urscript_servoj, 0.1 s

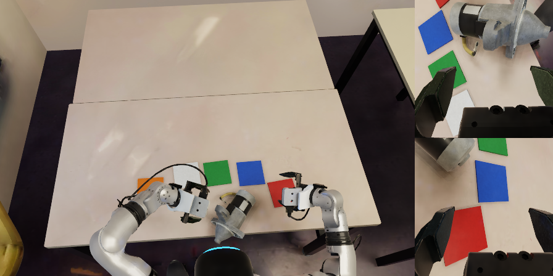R joints -20 -63 -2 5 7 -10 69, 313 -212 122, 48 59 -66, 84 -7 54, 82. L joints -124 65 -129 -10 -62 -13 -42, 262 44 151, 7 -62 -78, -88 34 -35, 81. Camera -18 41 1085, 48 -2 -88, -5 -100 0
servoj([-0.3480, -1.1002, -0.0285, 0.0916, 0.1228, -0.1744, 1.2066]) # right
rq_move(0) # right
servoj([-2.1635, 1.1413, -2.2536, -0.1691, -1.0776, -0.2303, -0.7317]) # left
rq_move(1) # left

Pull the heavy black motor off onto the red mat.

servoj([-0.4306, -1.1202, 0.0537, 0.0563, 0.0863, -0.1889, 1.2816]) # right
servoj([-2.1630, 1.2403, -2.2273, -0.3308, -1.1714, -0.0811, -0.6095]) # left
